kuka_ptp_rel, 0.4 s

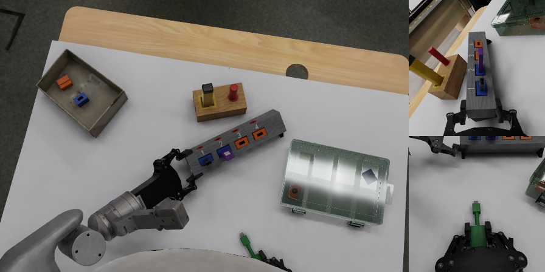R joints 19 50 -121 -101 24 -31 -57, 136 -88 15, 68 56 -47, 64 -77 0, 23. L joints 25 34 32 -97 21 -12 2, 296 76 42, 72 -60 -36, -69 -52 -50, 44. Camera 134 17 944, 24 4 -97, 18 -98 0

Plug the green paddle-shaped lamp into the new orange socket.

R: PTP_REL {A1 0.27, A2 0.86, A3 -0.09, A4 -1.47, A5 -0.31, A6 0.79, A7 -0.13}
R: GRIP(0.0)
L: GRIP(0.0)
